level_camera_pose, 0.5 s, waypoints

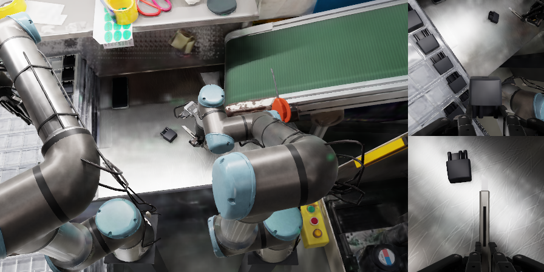R -9 1127 658, -9 99 7, 70 1 72, 13. L -491 842 565, 37 91 -20, 80 -42 -42, 36. Camera 1190, 0 85 52, 100 0 0
R498782415491599507570501572013 L377710391537591480580458458036

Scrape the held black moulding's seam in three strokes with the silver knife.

R483757410463590525548495588000 L377710391537591481580458458000
